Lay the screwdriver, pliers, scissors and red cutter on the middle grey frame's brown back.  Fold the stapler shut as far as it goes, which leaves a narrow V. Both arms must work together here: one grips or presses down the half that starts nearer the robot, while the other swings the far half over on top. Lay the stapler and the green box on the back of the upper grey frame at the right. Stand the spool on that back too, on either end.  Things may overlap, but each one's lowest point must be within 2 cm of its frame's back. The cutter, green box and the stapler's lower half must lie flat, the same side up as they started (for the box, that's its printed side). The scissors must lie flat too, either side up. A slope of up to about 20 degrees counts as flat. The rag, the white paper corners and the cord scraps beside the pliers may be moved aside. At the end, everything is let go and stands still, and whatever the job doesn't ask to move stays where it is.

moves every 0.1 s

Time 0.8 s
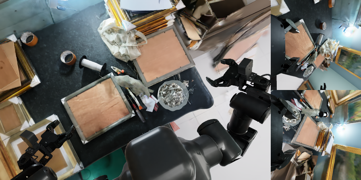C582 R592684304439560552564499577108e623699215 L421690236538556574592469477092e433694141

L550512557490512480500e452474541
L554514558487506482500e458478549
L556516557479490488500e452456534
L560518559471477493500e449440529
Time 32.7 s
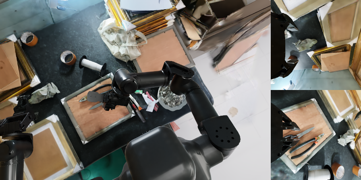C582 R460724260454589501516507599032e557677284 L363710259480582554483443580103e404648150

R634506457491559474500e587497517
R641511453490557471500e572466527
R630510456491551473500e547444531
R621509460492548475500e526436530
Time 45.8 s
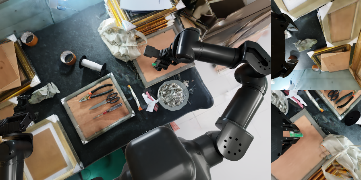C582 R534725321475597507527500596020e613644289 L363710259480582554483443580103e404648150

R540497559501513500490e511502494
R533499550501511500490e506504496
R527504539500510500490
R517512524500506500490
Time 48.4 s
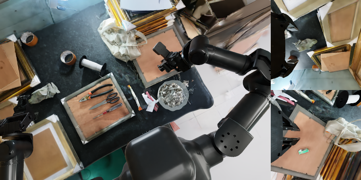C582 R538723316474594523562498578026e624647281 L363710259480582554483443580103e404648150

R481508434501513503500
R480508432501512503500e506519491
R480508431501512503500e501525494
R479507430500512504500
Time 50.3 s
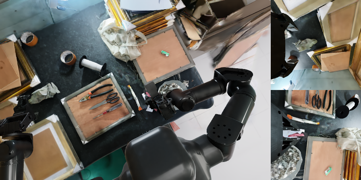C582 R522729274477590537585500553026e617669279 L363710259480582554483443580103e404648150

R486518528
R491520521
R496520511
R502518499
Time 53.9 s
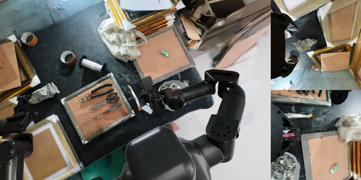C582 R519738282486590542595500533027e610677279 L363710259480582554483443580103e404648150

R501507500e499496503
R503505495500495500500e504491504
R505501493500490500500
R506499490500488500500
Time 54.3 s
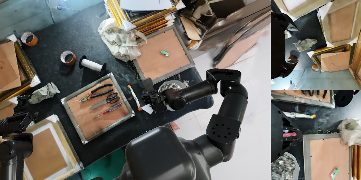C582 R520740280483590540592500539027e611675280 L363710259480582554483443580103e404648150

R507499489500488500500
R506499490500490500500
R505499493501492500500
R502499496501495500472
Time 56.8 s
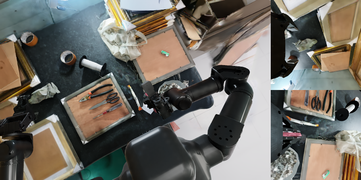C582 R519728273475590536582500557017e612669282 L363710259480582554483443580103e404648150

R470499483500480500490
R460500477500473500490
R450499473501467500490
R446499471501464500490
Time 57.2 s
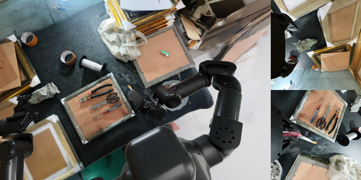C582 R505729264465590525558500582017e600669288 L363710259480582554483443580103e404648150

R444498470501463500490
R445498471501464500490
R445498470501464500490
R444498471502464500490
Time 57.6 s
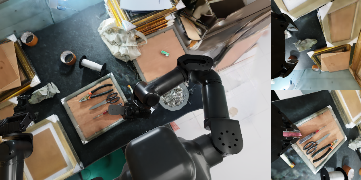C582 R480728247457590499501501600017e571665293 L363710259480582554483443580103e404648150

R448498474502467500490e435492493
R452498476502469501490e442495487
R464502482500476501490
R476505488501482500490
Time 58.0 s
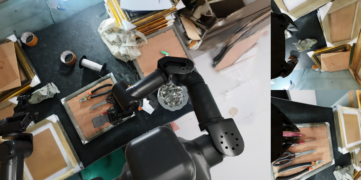C582 R465728238459590483463501593017e551662289 L363710259480582554483443580103e404648150

R486513495501491499490
R491518496
R496520499
R499520498
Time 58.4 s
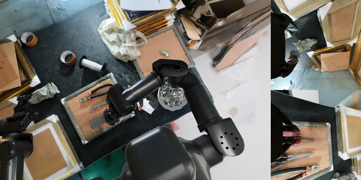C582 R460734237461590481456500590017e546663287 L363710259480582554483443580103e404648150

R501512499500501500514e502511497
R501506499500501500512e502508498
R500501500500500500510
hold
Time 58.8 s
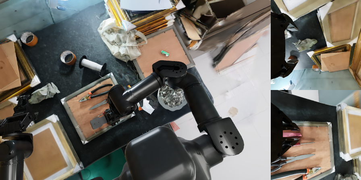C582 R461736236461590481456500590028e547665286 L363710259480582554483443580103e404648150

hold
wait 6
R500488500
R501476500
R510471503500511501506
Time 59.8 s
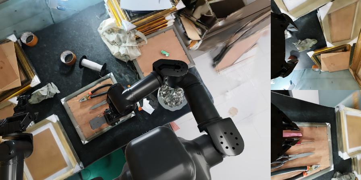C582 R462731237461590483459499591028e548664287 L363710259480582554483443580103e404648150

R521475508500522501506
R535489510498530500500
R540497511498536500500
R547503509498538499500e553535495
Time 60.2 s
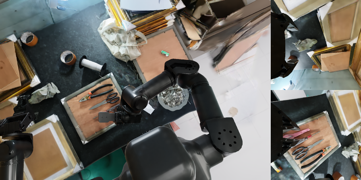C582 R474725244456590504505497600033e562671289 L363710259480582554483443580103e404648150

R548504507497537499500e552533490
R547503506496537500500
R546502508498538500500
R546502507498538500500
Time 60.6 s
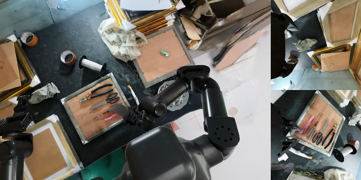C582 R491726248463590523556501583033e577677287 L363710259480582554483443580103e404648150

R547502511499537499500e476419536
R546501516501536498500e451408530
R548501519502536498500e431408517
R544502520503530497500e437427507
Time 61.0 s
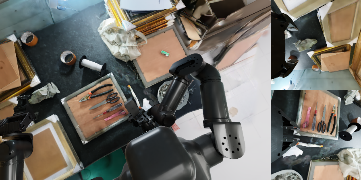C582 R501726249473591532582504558033e566657295 L363710259480582554483443580103e404648150

R539502521504525497500e447444499
R526501517504515497500e468466497
R512500507502503498500
R503500501
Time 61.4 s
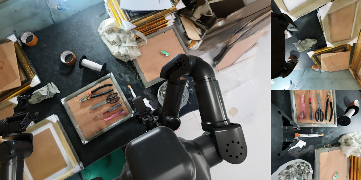C582 R509726254481590539590500543033e555645294 L363710259480582554483443580103e404648150

R502500500
hold
hold
R501510501
R501521501
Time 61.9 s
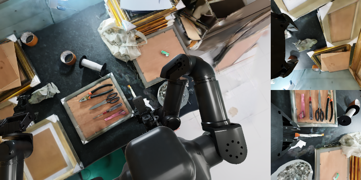C582 R509729254481590538590501544033e555646294 L363710259480582554483443580103e404648150

R502526501
R502524500e491511496
R501520500e491508496
R501518500
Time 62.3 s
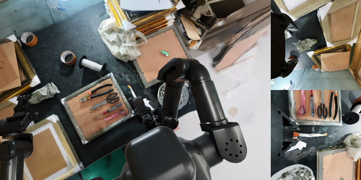C582 R509737254481590538590500544033e552650293 L363710259480582554483443580103e404648150

R501511499500500500467
R500505499500500500467
R500501500500500500477
R500501500500500500480
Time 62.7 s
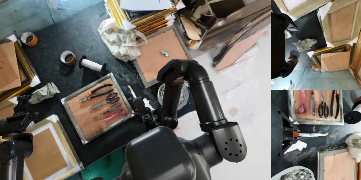C582 R509739254481590538590500544021e552651293 L363710259480582554483443580103e404648150

R500501500500500500480
R500501500500500500480
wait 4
R500490501 L509501502502504503460
R499479502 L518502503503509506460
R498470508500497500490 L537507503505517511460
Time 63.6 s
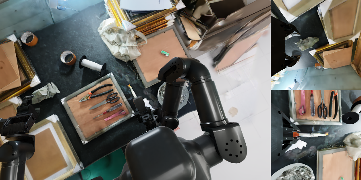C582 R510736254482591538590500544021e553649293 L366710261480579558491440579075e404646149

R499469513500493501490 L551510505507523515460
R501472527501483501490 L564514504507527517460
R504477537501473501490 L568514505508529518460
R508477550502470501490 L570514505509530519464
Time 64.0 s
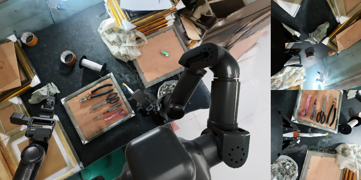C582 R510727261472591530575501566021e571629297 L388712265485565574536434566023e405639145

R509478554503469501490 L570514505509530519477
R508479555504473501490 L570514505509530518492
R508481550503476500490e540470480 L570513506510530517500
R505486537503483500490e528486487 L569513506510529518500
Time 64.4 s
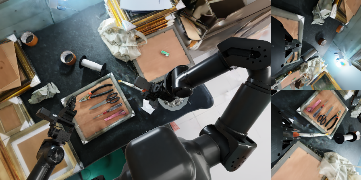C582 R514720280461591515538501592021e593607289 L419716269506550586581447525000e405646146

R502490527503490501490 L569513506509529518500
R501495511501494501490 L568512507509529518500
R500497506 L566510508510529518500
R499498502 L566509509511529518500e511546509
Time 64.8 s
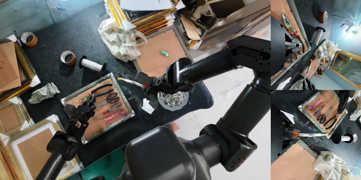C582 R514718285460591513531500595021e596606287 L447721272531543585594473480000e407661150

L566508509511529519500e514548512
L559509515510526516500
L556509521509524514500
L545512531505513508500
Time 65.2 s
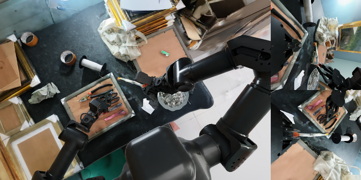C582 R514718285460590513531500595021e596606287 L470725279550543576584499446000e413679158

L539514537501503502500
L527511531e523534528
L517507522e518523518
L505503511
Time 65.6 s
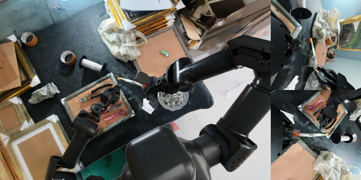C582 R514718285459590513531500595021e596605287 L480729289550543575583500445000e420691168

L502501504
hold
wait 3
L506500508
L511500516
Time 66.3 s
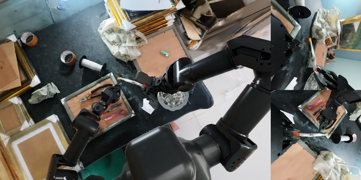C582 R514718285459590514531500595021e596605287 L480730291550543575583500445000e421692170

L514494520
L513489520
L507479513
L500472505
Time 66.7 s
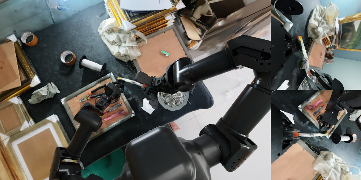C582 R514718285459590514531500595021e596605287 L485725297550543575583499445000e424694178

L497466502
L498466501e499498503
L506467499e503502504
L513468497
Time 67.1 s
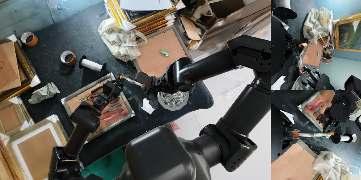C582 R514718285459590514531500595021e596605287 L486713297550544575584499445000e423693180

L521475495
L525479495
L530488492
L531494491
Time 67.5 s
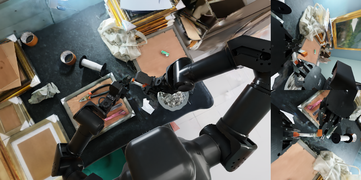C582 R514718285459590514531500595021e596605287 L496707295549543576584500446000e426696183

L527502491
L523506492
L516508494e511510497
L513507495e510508497
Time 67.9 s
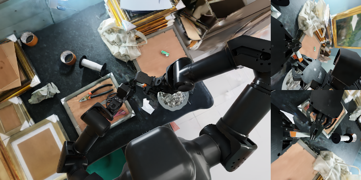C582 R514718285459590514531500595021e596605287 L503708293549543576584500445000e430699184

L508504496
L503502498
hold
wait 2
L501501499
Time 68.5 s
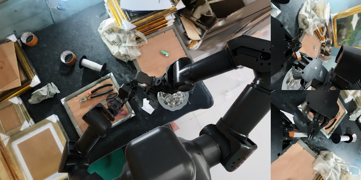C582 R514718285459590514531500595021e596605287 L505709292550543575583500445000e431700184

L502503499
L501503499
L501502499
L500502499
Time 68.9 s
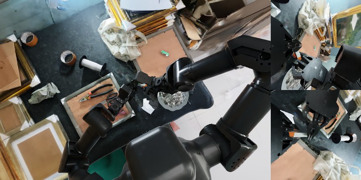C582 R514718285459590514531500595021e597606287 L505709292550542576583500445000e431700183

L500502499
L500502499
L500502499
L500502500
L500502500
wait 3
R509501506 L496492493
R517502513 L491483487
R534503526 L478469476502499500540
R546504536 L470460466502499500540
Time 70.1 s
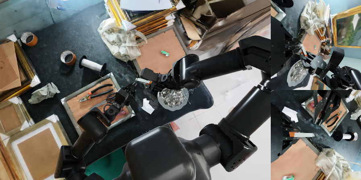C582 R523719291459590512530501596021e606608284 L501703284551544574583498444018e428698179

R553505542e561527478 L461465471498495498540
R554505543e564539474 L456471483495491495540e494496477
R552504542 L451485504488482490532e512511498
R551503542 L451495520482475485519
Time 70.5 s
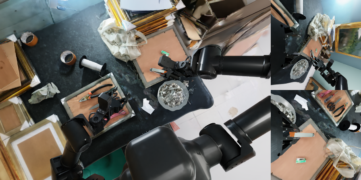C582 R541721305459590512530500596021e626618276 L487696277546549574588485455065e425696172

R551503542e542555469 L450501529480474483507
R551504541e539580465 L448503532480474483500
R536505533501503502490 L449504532479474483500
R528507525501503501490 L451506531478475483500
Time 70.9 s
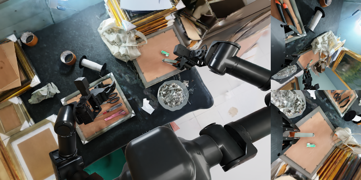C582 R561723322459590514530499595021e640642264 L465699288532564570587452504071e426696183

R518515513e502510496 L452507530478475483500
R511520507e499496503 L452507530478474483500
R505520502 L453506529478475483500
R504519500 L454505529478475483500
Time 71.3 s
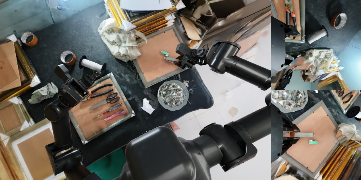C582 R564729325459590515531499595021e640641264 L446703299527578557564441550071e424691193

R504514498499500499514 L455505529479475483500e490475528
R505508497499500499512e500504499 L457506528479476483500e489471529
R503503498499501500510e502508497 L464514522483481489500
R501502498 L478520520489487492500
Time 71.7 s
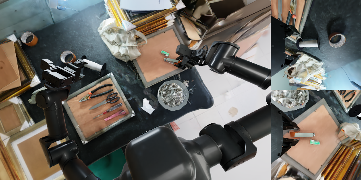C582 R565731325459590514532499595031e639640265 L432708308530585543532448579071e422683203

R501502498 L493523513495494496500
R501502499 L498520509e495492503
L501510504e493492499
L496503500
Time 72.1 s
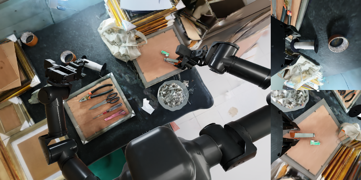C582 R565731325459590514531500595031e639640265 L431715311530586542529450582071e422681205

L498497501
L498497501
L498497501
L498497501
L499498501
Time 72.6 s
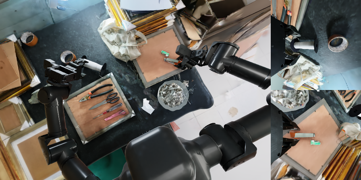C582 R565732325459590514532500595031e640640265 L431715311530586542529450582071e422681205

hold
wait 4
R502490499 L503508505
R504481498 L507517511
R506463498e511535475 L513527514
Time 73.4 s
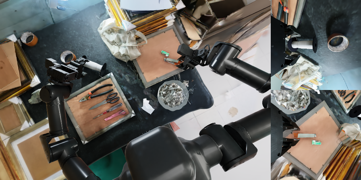C582 R567727323460591512531501595031e642647260 L432719314529585543528449581071e424681207

R514452498e510525474 L514531515
R525458496 L512529513
R533470494 L511525511
R528483494 L509520509
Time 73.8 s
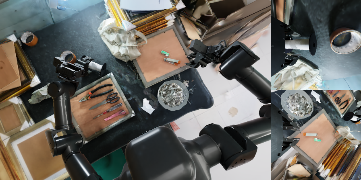C582 R577712322459590513531500595031e646655250 L436729319530585543528449582071e428682212

R520489496 L509518508
R509495497 L505511504499500500460
R502499499 L503505501499500500460
L501501500500500500460
